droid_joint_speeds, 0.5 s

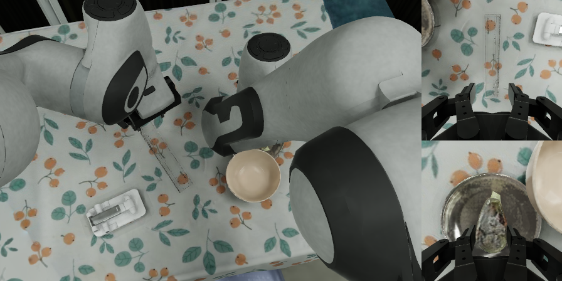R joints 14 23 -7 -135 5 158 99, 504 -200 26, 0 -1 -100, -62 78 -1, 42. L joints -7 17 -17 -123 6 138 84, 524 27 139, 0 -1 -100, -40 92 0, 48. Camera 132 -35 866, 40 -7 -91, -18 -98 0

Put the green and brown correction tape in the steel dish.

[0.01, 0.00, -0.01, 0.00, 0.01, 0.00, -0.01, 0.97, 0.00, 0.00, 0.00, 0.00, 0.00, 0.00, 0.00, 0.43]
